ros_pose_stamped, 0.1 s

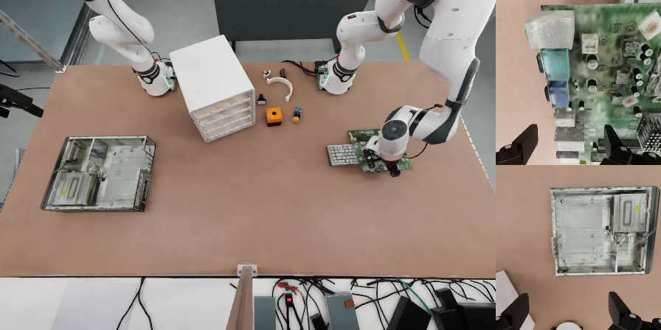R 529 -574 509, -8 0 -100, 0 -100 0, 89. L 525 683 63, 7 51 -86, -99 -7 -12, 75. Camera 827 29 933, -34 -2 -94, 0 100 -2
right_pose: {position: {x: 0.5292, y: -0.5736, z: 0.5091}, orientation: {x: -0.999, y: -0.002, z: 0.039, w: 0.002}}
right_gripper: {position: 0.0893}
left_pose: {position: {x: 0.5251, y: 0.6832, z: 0.0631}, orientation: {x: -0.716, y: 0.647, z: 0.150, w: 0.218}}
left_gripper: {position: 0.0750}

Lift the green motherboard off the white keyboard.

left_pose: {position: {x: 0.5249, y: 0.6832, z: 0.0631}, orientation: {x: -0.715, y: 0.647, z: 0.151, w: 0.218}}
left_gripper: {position: 0.0353}
